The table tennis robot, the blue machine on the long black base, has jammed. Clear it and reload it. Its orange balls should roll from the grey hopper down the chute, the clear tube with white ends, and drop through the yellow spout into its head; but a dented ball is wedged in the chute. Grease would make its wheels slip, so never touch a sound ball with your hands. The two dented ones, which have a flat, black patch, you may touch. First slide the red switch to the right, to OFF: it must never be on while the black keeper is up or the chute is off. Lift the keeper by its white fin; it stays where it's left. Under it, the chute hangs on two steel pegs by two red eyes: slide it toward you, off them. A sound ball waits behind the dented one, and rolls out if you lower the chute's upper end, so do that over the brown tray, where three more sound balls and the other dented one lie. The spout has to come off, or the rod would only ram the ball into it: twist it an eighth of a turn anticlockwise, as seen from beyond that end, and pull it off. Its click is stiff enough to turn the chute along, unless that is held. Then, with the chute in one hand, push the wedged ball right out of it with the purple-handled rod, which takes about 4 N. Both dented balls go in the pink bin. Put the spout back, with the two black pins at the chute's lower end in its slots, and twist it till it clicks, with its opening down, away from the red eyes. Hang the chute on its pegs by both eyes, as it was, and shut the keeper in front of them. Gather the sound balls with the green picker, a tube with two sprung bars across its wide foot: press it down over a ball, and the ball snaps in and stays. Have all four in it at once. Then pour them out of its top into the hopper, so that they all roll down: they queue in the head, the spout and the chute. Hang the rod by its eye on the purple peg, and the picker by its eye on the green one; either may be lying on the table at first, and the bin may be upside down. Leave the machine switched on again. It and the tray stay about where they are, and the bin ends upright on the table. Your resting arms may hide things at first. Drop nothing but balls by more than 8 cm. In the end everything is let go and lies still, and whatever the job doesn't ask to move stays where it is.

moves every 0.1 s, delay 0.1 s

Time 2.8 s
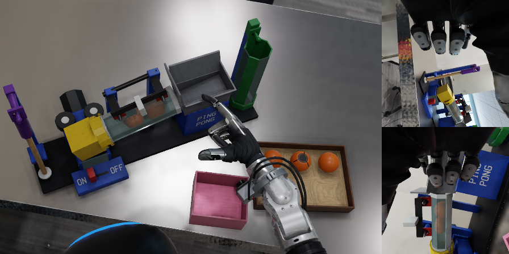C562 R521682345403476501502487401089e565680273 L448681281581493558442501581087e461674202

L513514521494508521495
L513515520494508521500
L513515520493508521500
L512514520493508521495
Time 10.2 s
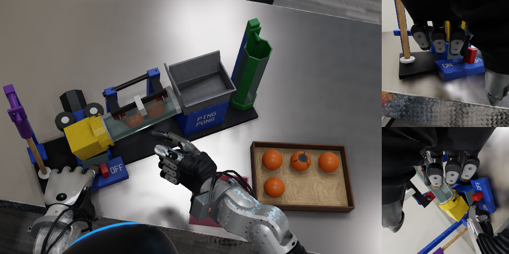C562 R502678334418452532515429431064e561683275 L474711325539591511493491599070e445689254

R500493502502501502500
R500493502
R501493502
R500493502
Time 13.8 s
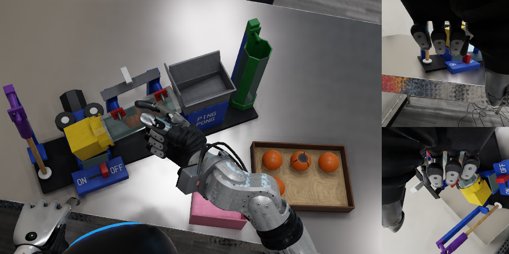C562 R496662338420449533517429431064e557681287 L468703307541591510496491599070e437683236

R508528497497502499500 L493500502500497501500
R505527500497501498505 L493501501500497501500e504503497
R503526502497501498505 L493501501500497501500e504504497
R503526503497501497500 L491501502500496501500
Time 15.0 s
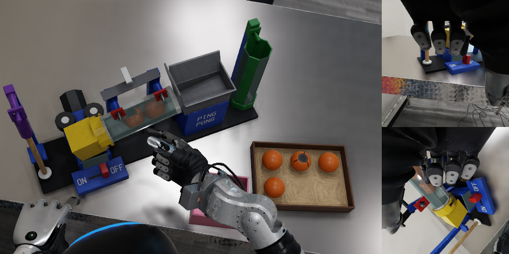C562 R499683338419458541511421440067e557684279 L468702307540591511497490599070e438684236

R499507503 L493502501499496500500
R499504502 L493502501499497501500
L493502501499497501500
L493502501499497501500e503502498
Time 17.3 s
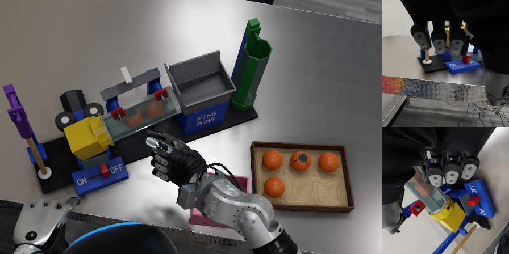C562 R499684339419459542510420441067e557684279 L468702307541591510497490599070e439685236

L493501501500496501500
L494501501
L495501501
L496501501
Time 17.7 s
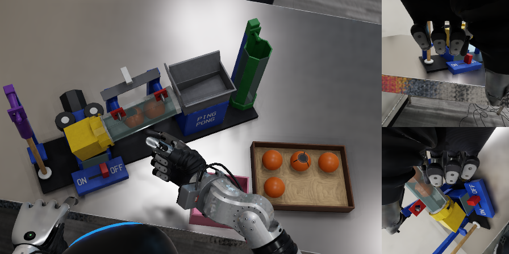C562 R499684339419459542510420441067e556685279 L467702307540591511496490599070e439685236

L496501500
R498511505498500499500 L496501500
R495522510497500498500 L496501500
R494526516500500499500 L496501501
R493524518503499500500 L496501501
R496515512504500500500 L496501501
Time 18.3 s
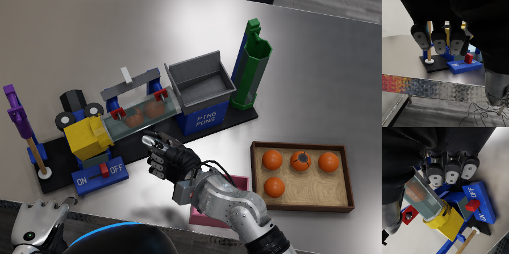C562 R496691343419459542510420441068e554685281 L467702307540591511495490599070e439685236

R496510512505499501500 L497501500
R495506513506499502500 L497500500
R496505512505499502500 L497500500
R497504511505499502500 L497500501
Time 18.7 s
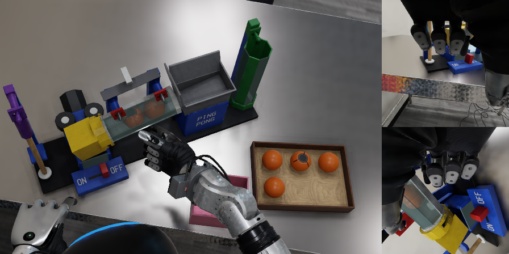C562 R495694348419455538512424437068e551685284 L467703307540591511495490599070e439685235

R497501510505499502500 L497500501
R497500510505499501500 L497501501
R497500507504499501500 L497501500
R497499506504499501500 L497501500
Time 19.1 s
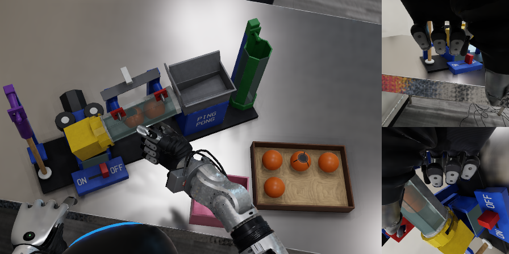C562 R494695351420452535515427433068e549685286 L467702307540591511495490599070e439685235

R497498507505499502500 L497500500
R497496508505499502500 L497500501
R498497506504500502500 L497500501
R499498503 L497500501
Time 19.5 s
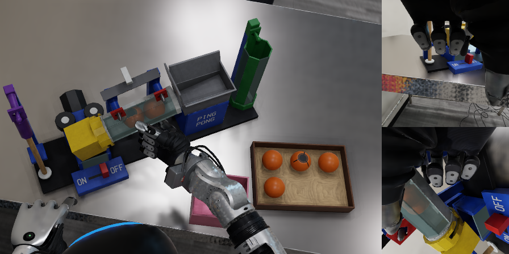C562 R493694353421448532517431430068e548685287 L467703307540591511495490599070e439685235

R499498500 L497500501
R499498500 L497500501
R499498500 L497501500
R499498500 L498501500
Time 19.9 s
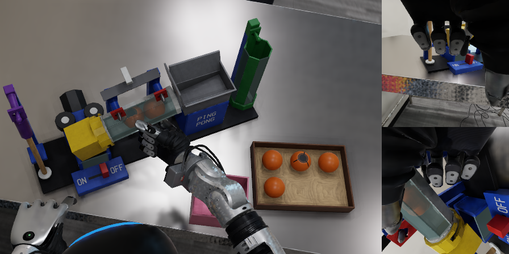C562 R493694353421448532517431429068e547685287 L466702307540591511494490599070e439685236

R499498500
R499498500
R499498500
R499498500
R499498500
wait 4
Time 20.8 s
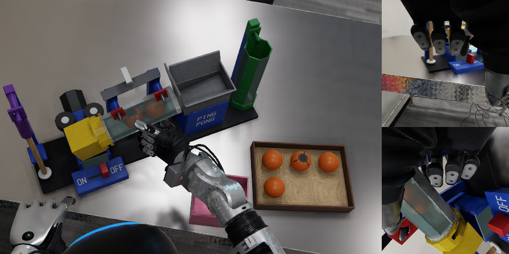C562 R492694353421447531517432429068e547685287 L466703307540591512494490599070e439685236

hold
R500500500500500499460
R500500500500500499460
R500500500500500499460
R500501500500499500460
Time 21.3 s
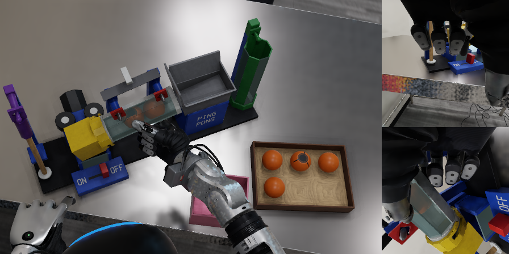C562 R492694354421448532517432429046e547685287 L466703307540591511494490599070e439685236

R500501500500499500460
R500501500500499500460
hold
hold
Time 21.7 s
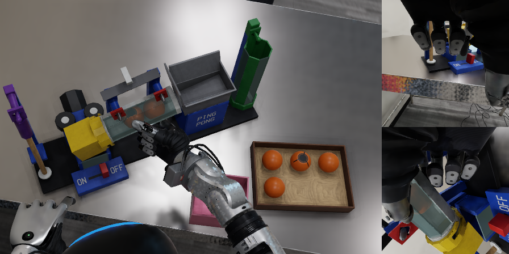C562 R492694354421447531518432429046e547685287 L466703307540591511494490599070e439685236

hold
hold
R502499496
R503498491
R505498486
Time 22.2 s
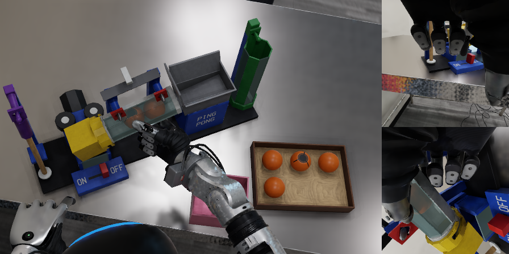C562 R493694353420448531517432429046e548685286 L466703307540591511494490599070e439685236

R506498484
R504496479
R502493477
R501490482
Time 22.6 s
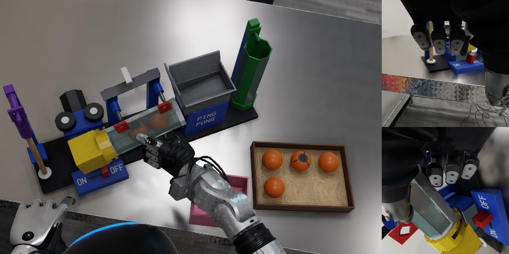C562 R495694346419450531516431430046e552686281 L466703307540591511494490599070e439685236

R501483479
R502477473
R501479479
R500484490501500503490
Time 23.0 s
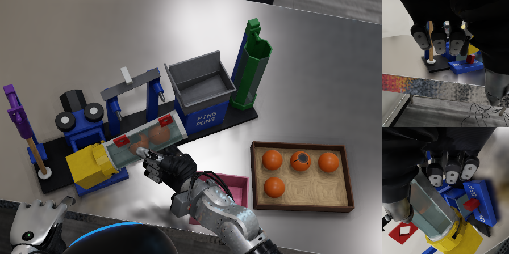C562 R495689337419450530517431429046e554686276 L466703307540591511494490599070e439685236

R501492499
R502496501
R502496501
R503497501
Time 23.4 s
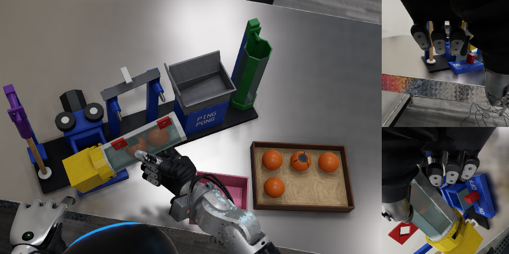C562 R495688337419449530517431429046e555686275 L466703307540591511494490599070e439685236

R503497501
R502497501
R502497501
R502497501
R502497501
R502497501
R502497501
R502497501
R502498501
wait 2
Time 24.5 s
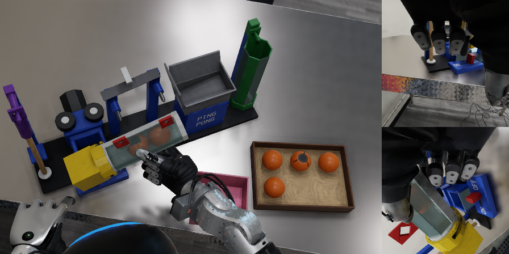C562 R495688337420448531517432429046e556686275 L466703307540591511494490599070e439685236

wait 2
R513495494498499500490
R526490489497498500490
R535486486496496500490
R523488490497497501490
